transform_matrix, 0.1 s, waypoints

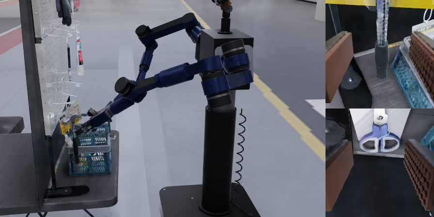R 631 -212 82, 69 8 -72, -13 99 -1, 42. L 641 285 290, 72 -40 -57, -40 -91 13, 46. Base. Camera 472 1785 919, -11 -93 -34, -99 12 0
right matrix: -0.714 -0.129 0.688 0.631 -0.100 0.992 0.082 -0.212 -0.693 -0.010 -0.721 0.082; gripper: 0.042
left matrix: 0.566 -0.402 0.720 0.641 -0.136 -0.907 -0.400 0.285 0.813 0.129 -0.568 0.290; gripper: 0.046
base: 0.000 0.000 0.000

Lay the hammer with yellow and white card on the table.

right matrix: -0.713 -0.135 0.688 0.630 -0.103 0.991 0.087 -0.211 -0.694 -0.009 -0.720 0.082; gripper: 0.044
left matrix: 0.565 -0.390 0.727 0.651 -0.135 -0.913 -0.385 0.279 0.814 0.119 -0.569 0.282
